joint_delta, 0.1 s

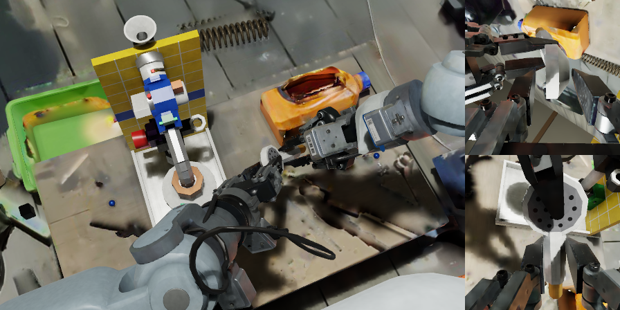R joints 54 3 -106 124 30 -7 -36, 368 -170 189, 29 61 -74, 94 -2 35, 20. L joints 9 -57 52 -131 67 5 61, 358 -139 217, 50 -63 -60, 25 76 -59, 34. Camera 100 30 984, 35 -15 -92, -39 -92 0

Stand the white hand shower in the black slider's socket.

R500500500500500500500480 L504505501502503500490466
